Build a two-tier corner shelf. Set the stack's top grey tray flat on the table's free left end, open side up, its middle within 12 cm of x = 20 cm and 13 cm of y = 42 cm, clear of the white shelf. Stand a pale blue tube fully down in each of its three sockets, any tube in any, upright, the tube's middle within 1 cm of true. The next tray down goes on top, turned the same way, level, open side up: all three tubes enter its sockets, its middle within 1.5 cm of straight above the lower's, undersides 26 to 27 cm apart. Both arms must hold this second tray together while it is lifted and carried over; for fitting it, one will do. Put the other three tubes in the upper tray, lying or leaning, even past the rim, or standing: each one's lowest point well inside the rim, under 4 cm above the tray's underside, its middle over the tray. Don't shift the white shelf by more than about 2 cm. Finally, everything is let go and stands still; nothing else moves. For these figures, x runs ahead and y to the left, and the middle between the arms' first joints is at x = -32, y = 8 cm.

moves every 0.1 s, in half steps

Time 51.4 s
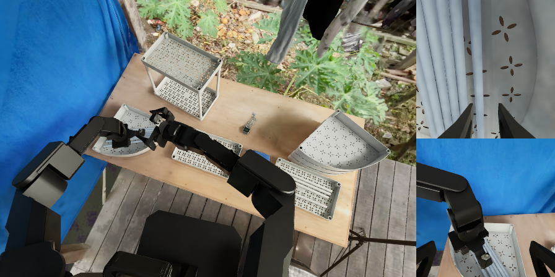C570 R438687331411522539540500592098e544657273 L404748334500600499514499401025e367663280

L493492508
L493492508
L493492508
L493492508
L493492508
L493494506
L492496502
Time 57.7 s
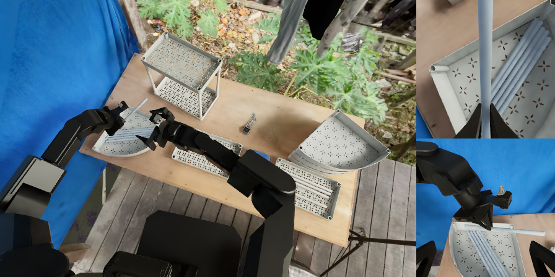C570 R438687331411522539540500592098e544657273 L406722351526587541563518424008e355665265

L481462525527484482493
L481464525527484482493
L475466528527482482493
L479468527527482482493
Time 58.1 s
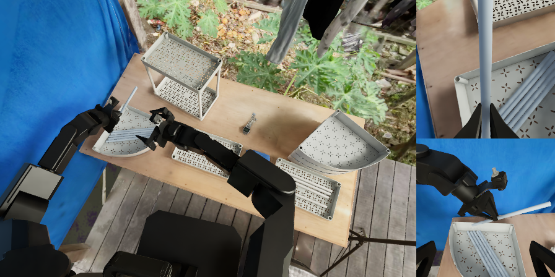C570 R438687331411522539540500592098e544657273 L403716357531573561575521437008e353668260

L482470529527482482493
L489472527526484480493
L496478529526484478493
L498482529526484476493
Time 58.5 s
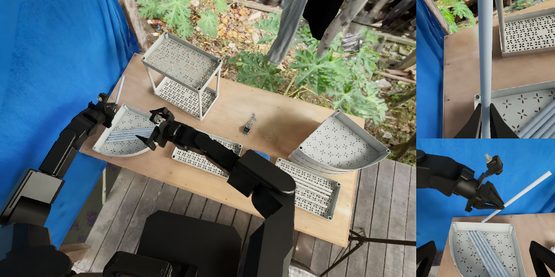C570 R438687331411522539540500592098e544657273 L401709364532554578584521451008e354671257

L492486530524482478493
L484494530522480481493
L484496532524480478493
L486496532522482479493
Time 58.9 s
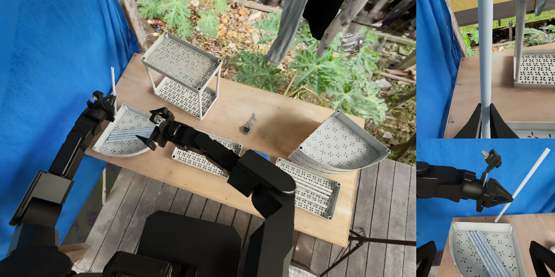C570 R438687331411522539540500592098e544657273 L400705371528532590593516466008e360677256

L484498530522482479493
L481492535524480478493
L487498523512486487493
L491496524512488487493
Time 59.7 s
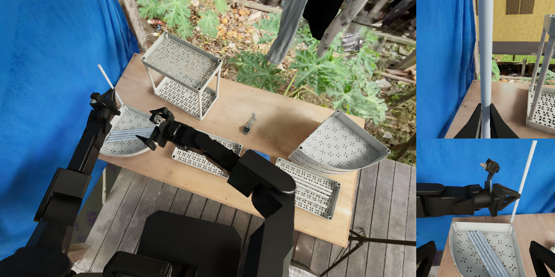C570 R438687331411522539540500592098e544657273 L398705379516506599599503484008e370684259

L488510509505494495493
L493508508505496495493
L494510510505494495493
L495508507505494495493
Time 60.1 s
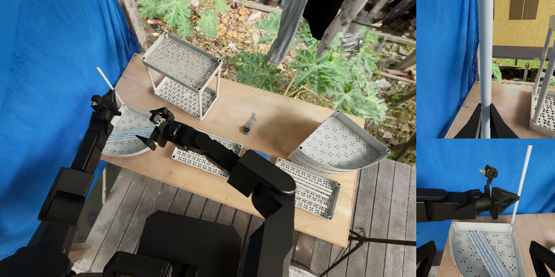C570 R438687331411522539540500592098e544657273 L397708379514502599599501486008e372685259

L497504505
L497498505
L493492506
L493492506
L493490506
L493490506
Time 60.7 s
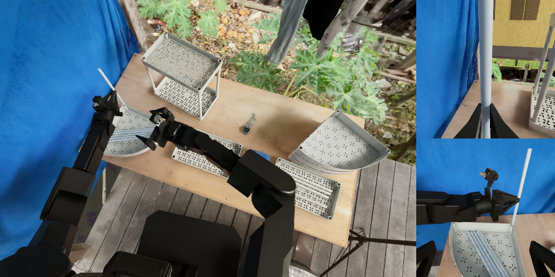C570 R438687331411522539540500592098e544657273 L397709380513502599599500487008e373686260

L493490506
L497492503
hold
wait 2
L500504498
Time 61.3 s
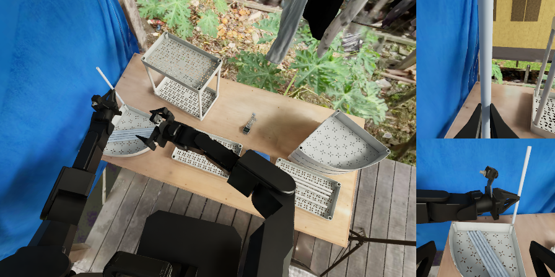C570 R438687331411522539540500592098e544657273 L396708380512501599599500488008e374686260

L500510498504500499493
L499518496
L501526496500500500493
L503516497
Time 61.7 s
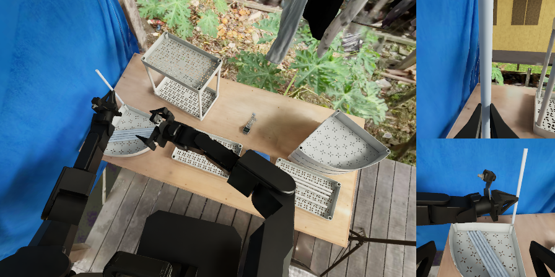C570 R438687331411522539540500592098e544657273 L395710380512498599599500488008e374686260

L504512499
L506506499
L506502501
L506504501
L506502501
L506504499
L506504499
L506504499
L506504499
L506504499
L506504499
L504502499
L504502499
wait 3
L504502499
L506504499
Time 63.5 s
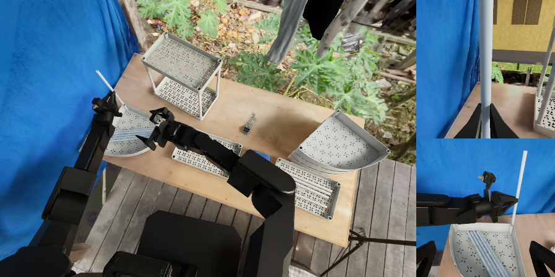C570 R438687331411522539540500592098e544657273 L396711379512498599599500488008e374686260

L506504499
L504502499
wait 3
L504504499
L506506499
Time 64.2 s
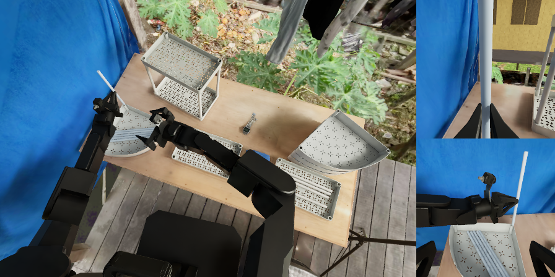C570 R438687331411522539540500592098e544657273 L396711379512498599599500488008e375686260

L504512499494502501493
L502518500490502502493
L496512501492500502493
L496512499494500501493
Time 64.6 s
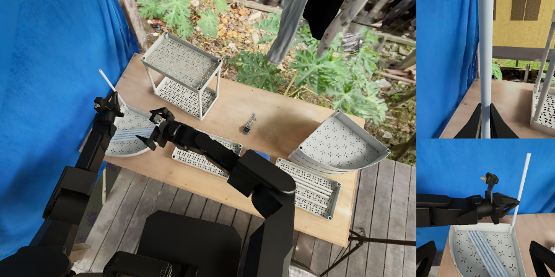C570 R438687331411522539540500592098e544657273 L397712380512501599599500488008e375686261

L495510497
L495508497
L495508497
L495508497
L495508497
L495508497
L495508497
L497508497
L499508496
L497508497
L497508497
L497508497
L497492497508500498493
L497476497518500498493
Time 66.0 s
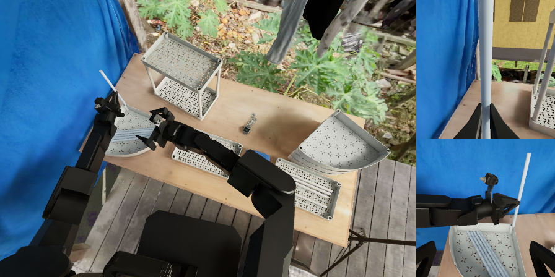C570 R438687331411522539540500592098e544657273 L398711379513498599599500487008e375686261

L493480497514498497493
L497488503
L495490503
L495488503
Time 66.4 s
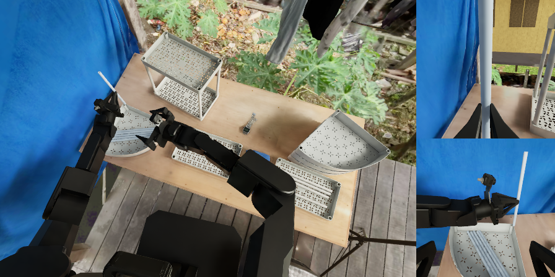C570 R438687331411522539540500592098e544657273 L397711379513496599599500487008e375686260

L495486503
L497486503
L495486503
L495486503
L497486503
L497486503
L495486503
L497486503
L497486503
L494492501500498500493
L494498501498500500493
L494496499
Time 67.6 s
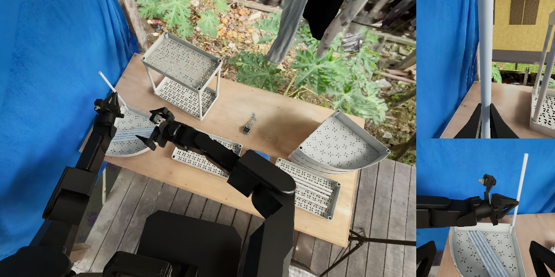C570 R438687331411522539540500592098e544657273 L398712379513498599599500487008e375686260

L496492501
L494494501
L494494501
L494494501
L494494501
L494494501
L494492501
L494492501
L494492501
L494492501
L494492501
L494492501
L494492501
L494492501500500500493
L494494499
L494492499
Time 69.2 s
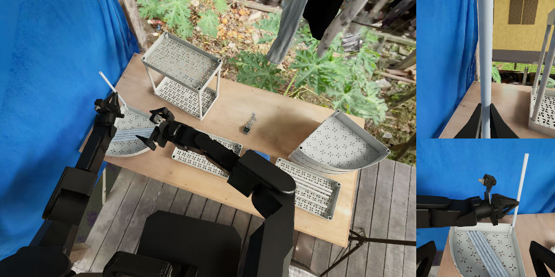C570 R438687331411522539540500592098e544657273 L398712379514498599599500486008e375686260

L492494500
L492496500
L492496500
L492496500
L492494500
L494496499
L492496500
L492498500
L492498500
L494496499
L494494499
L494496499
L494498499
L492496502
L491492504
L493492504
L493490504
L495490503
L495490503
L493490504
L493492504
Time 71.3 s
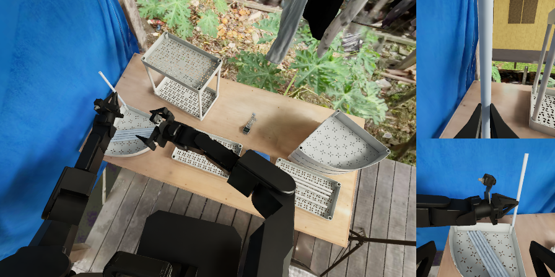C570 R438687331411522539540500592098e544657273 L397712379514499599599500486008e374686260

L495492503
L497492503
L497492503
L497492503
L497492503
L497492503
L497492503
L497492503
L495494503
L497494503
L497494503
L498494502
L498494502
L497494503
L498496502
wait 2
L500500500
L502500500500502500493
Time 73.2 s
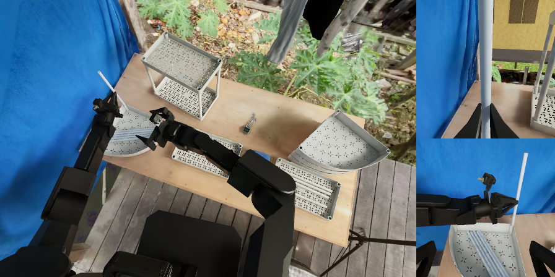C570 R438687331411522539540500592098e544657273 L397712379514499599599500486008e374686260

L502506500496502501493
L500512500492500502493
L500508500
L504502501
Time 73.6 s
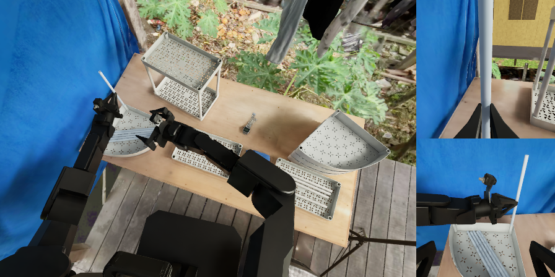C570 R438687331411522539540500592098e544657273 L396713379514502599599500486008e374686260

L504500501
L504502499
L504502499
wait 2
L504502499
hold
L502508500
L502512500
L502518500
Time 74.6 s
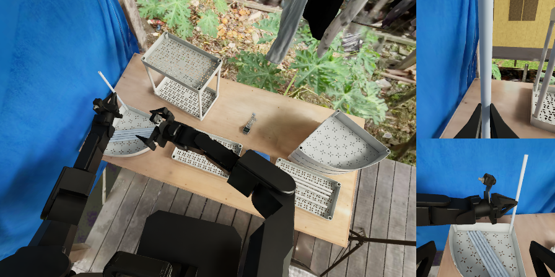C570 R438687331411522539540500592098e544657273 L396713379514501599599500486008e374686260

L504524499
L506524501
L509522502
L509514502
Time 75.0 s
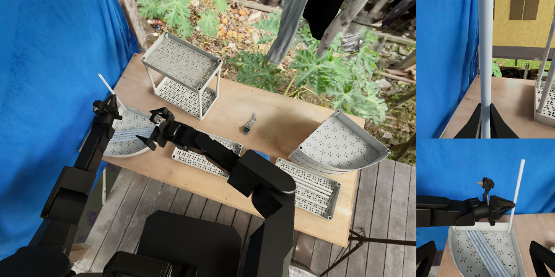C570 R438687331411522539540500592098e544657273 L394716379514501599599500486008e374685261

L511510502
L515506503
L515506501
L515506501
L515504501
L515506501
L515506501
L515504501
L515504501
L515504501
L515504501
L515504501
L515506501
L515504501
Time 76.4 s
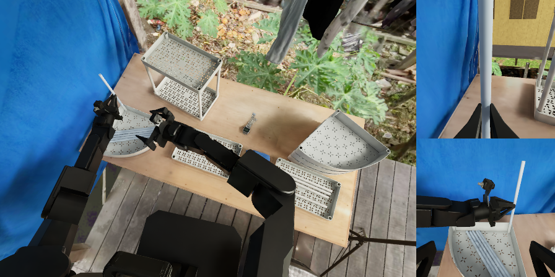C570 R438687331411522539540500592098e544657273 L395717379514502599599500486008e374685261

L511502502
L508502500
L508502500
L506502501
L506502501
L508502500
L506502501
L506500501
L506500501
L508500500
L508500500
L508500500502500498540
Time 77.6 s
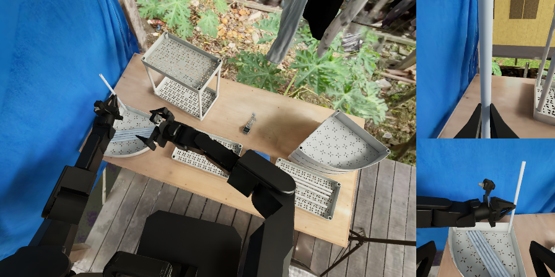C570 R438687331411522539540500592098e544657273 L395717379514501599599500486012e375686261

L508500500502500498540
L506502501500500500540
L504502501500500500528
L502500502500500500514
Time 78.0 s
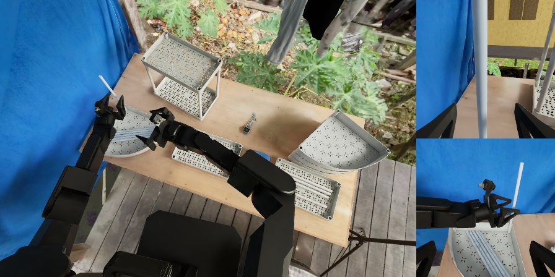C570 R438687331411522539540500592098e544657273 L396717379514501599599500486061e375686261

L502500502500500500505
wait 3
L503502495
L502502489
L500500471
L497498456
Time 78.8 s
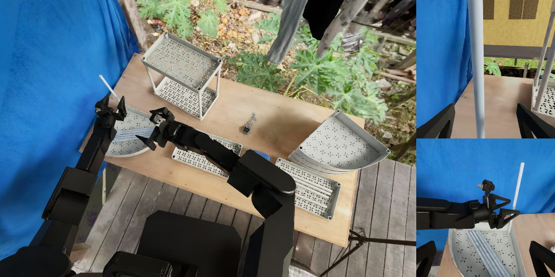C570 R438687331411522539540500592098e544657273 L397718376514502599599500486064e374687259

L489496439
L480484435
L476478444501504504500
L480478453496508509500
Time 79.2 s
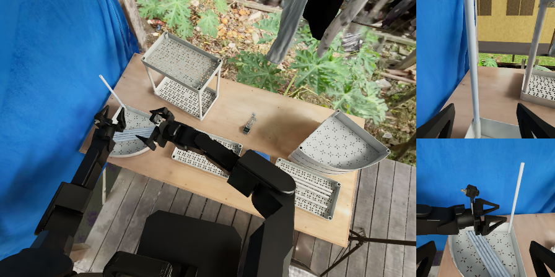C570 R438687331411522539540500592098e544657273 L397719365517505598599501483064e369689248

L484478463491512516494
L492478463486516519494
L496484464483520524494
L505486464483522524500
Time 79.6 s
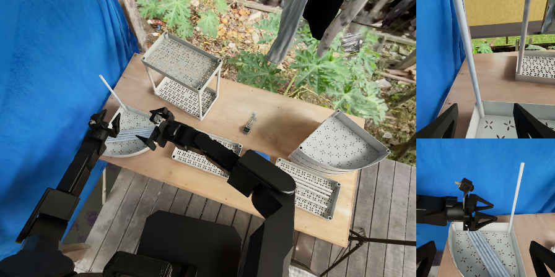C570 R438687331411522539540500592098e544657273 L395718359524519595596509474057e361685243

L507492468481522525494
L508492470481524525500
L506492472481522527494
L503490475481522527500
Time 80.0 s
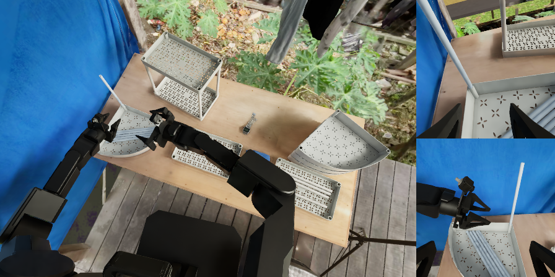C570 R438687331411522539540500592098e544657273 L397719354532539586589519458049e353677244

L509490476481524525495
L506486480481522525500
L507482484482522522494
L507484484482522522500e484468520
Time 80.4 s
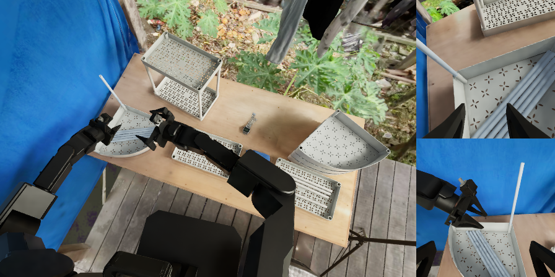C570 R438687331411522539540500592098e544657273 L400720348537562570575525438041e348669248

L504490483483520524494e488470521
L507492484482520522500
L505494485481522525494
L502494489483520524500
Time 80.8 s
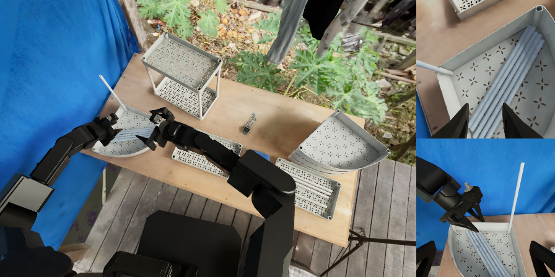C570 R438687331411522539540500592098e544657273 L403721344535577553559526424033e347665254

L500502490482518522500
L500506490480518521500
L494512493480516521500
L495512497482514520500
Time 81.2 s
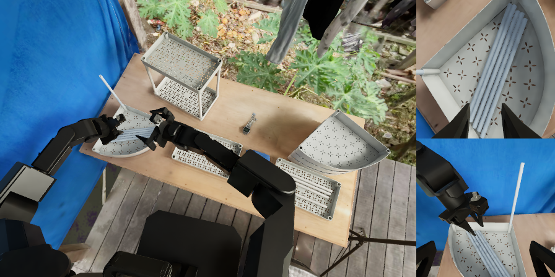C570 R438687331411522539540500592098e544657273 L404723341528589537544522413032e350662261

L501518494482514520500
L511522496481514518500
L517528494479516517500
L513532495478518519500
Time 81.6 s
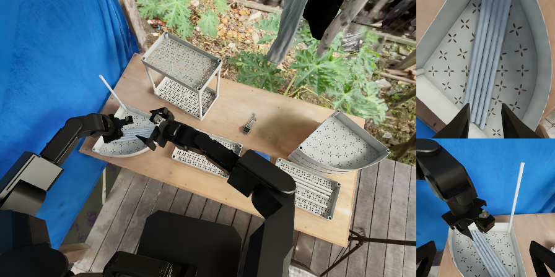C570 R438687331411522539540500592098e544657273 L405727339517596520529515405032e355661269

L509538496476518522495
L510544498478516521495
L508548498483512516500
L503548495485508514500
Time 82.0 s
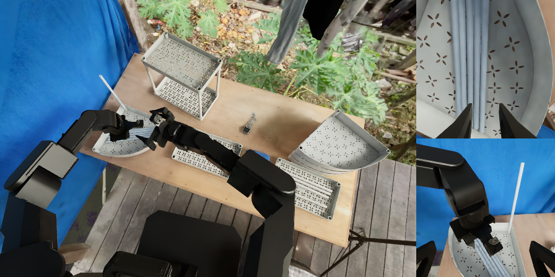C570 R438687331411522539540500592098e544657273 L407734339506600507516506402027e363661278

L495532497490502508500
L496526501
L494524501498502502500
L497528497
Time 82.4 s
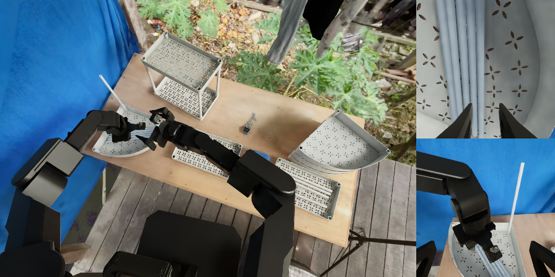C570 R438687331411522539540500592098e544657273 L406741338502600503514502401027e367662281

L503522497496502501500
L503518497
L500516500498500502500
L500516500
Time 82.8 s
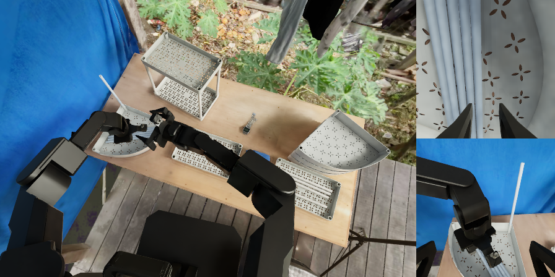C570 R438687331411522539540500592098e544657273 L407745338501600501513501401027e370663282

L502516500496500501500
L502512500
L502506500
hold
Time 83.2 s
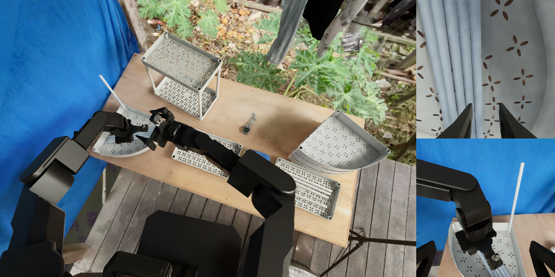C570 R438687331411522539540500592098e544657273 L407747338501600500513500401027e372663283

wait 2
L502512498
L502518500
L503520497
L504512499
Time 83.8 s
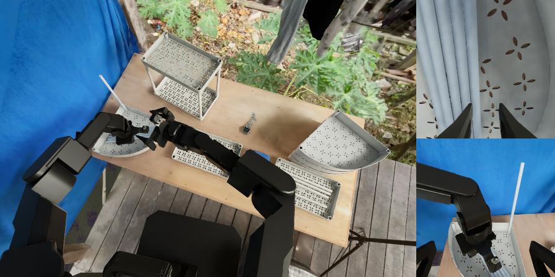C570 R438687331411522539540500592098e544657273 L407749338501600499513499401027e373664283

L502510500
L500512502
L502514500
L504514501
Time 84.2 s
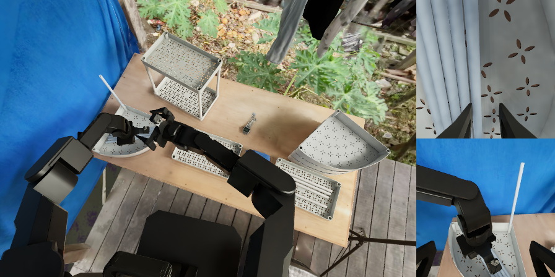C570 R438687331411522539540500592098e544657273 L407752338501600499513499401027e374664284

L502510498
hold
hold
hold
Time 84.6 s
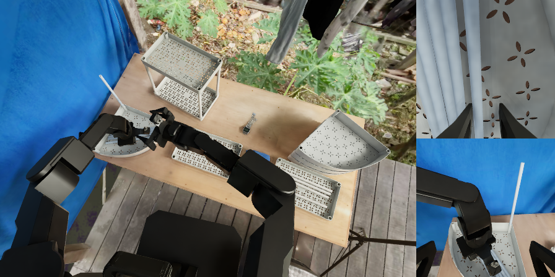C570 R438687331411522539540500592098e544657273 L408752338501600499513499401027e375665284

L500500502500500500473
L500500502500500502473
L500500502500500502488
L502500500500502500493
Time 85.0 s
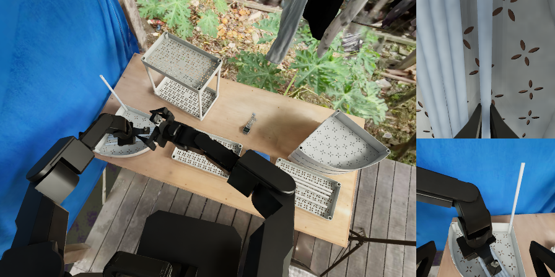C570 R438687331411522539540500592098e544657273 L407752338500600499513499401008e375664284

L502500500500502500493
L502500500500502500493
hold
hold
L498496500500498500493
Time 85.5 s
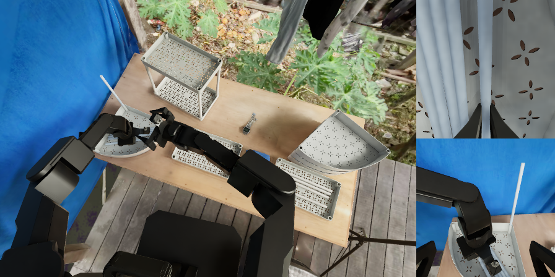C570 R438687331411522539540500592098e544657273 L407752338500600499513499401008e375664284

L496494501500496500493
L492484502502488500493
L486478501502482500493
L487468497502478498493
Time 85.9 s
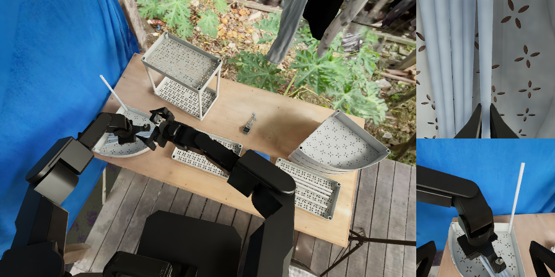C570 R438687331411522539540500592098e544657273 L408749339500600499522499402008e373665283

L478462494500472500493
L487448497502476500493
L500436498503480497493
L502436498511488494493
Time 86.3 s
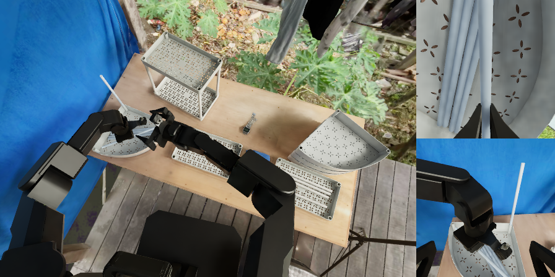C570 R438687331411522539540500592098e544657273 L408739338500600500538500408008e368666277

L493442495516492490493
L474452485520486488493
L464458485526482486493
L463460479527484484493
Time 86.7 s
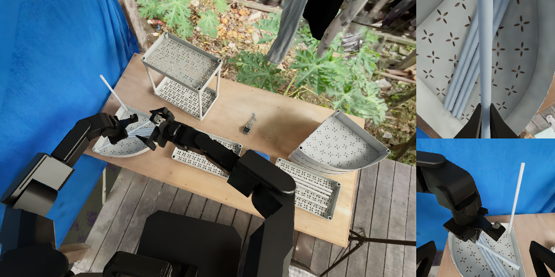C570 R438687331411522539540500592098e544657273 L405732337508599513548507413008e359666269

L465458481530484485493
L466456483530484485493
L468456482528484486493
L466458483528484488493
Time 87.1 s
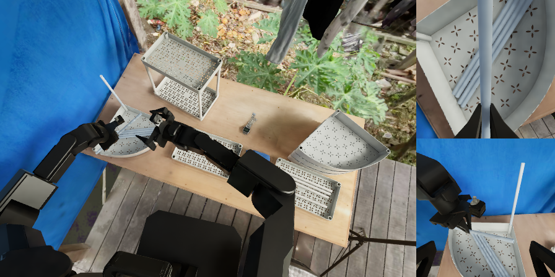C570 R438687331411522539540500592098e544657273 L399725335517592537563519425008e348665254

L468460482528484486493
L467464481526484486493
L466464485526484488493
L466464485528484488493
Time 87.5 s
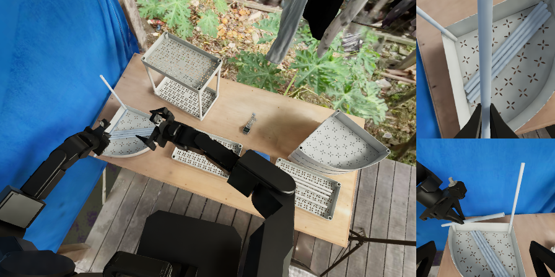C570 R438687331411522539540500592098e544657273 L394720333520582554574523437008e342664243

L466464485528484488493
L466468483526482486493
L466466487528482486493
L471470488528482486493
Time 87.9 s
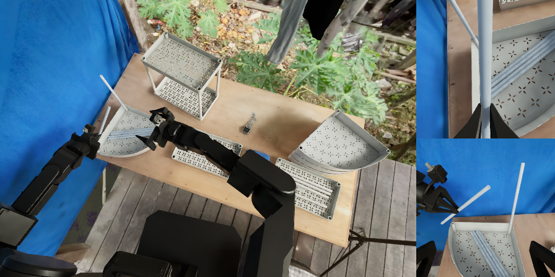C570 R438687331411522539540500592098e544657273 L386713332519564574585527455008e340665230

L476476485527482484493
L480482484527482482493
L476484485525482482493
L473482487527480484493
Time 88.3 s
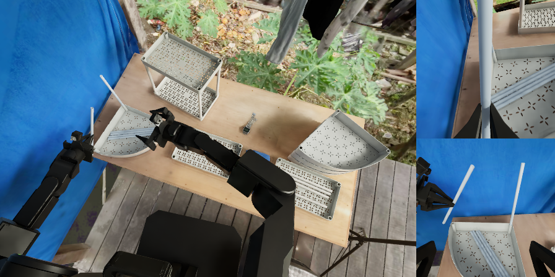C570 R438687331411522539540500592098e544657273 L381709330514545588593524473008e342669220

L473480487527480484493
L476486485525482482493
L473486487525480482493
L467488489525478482493
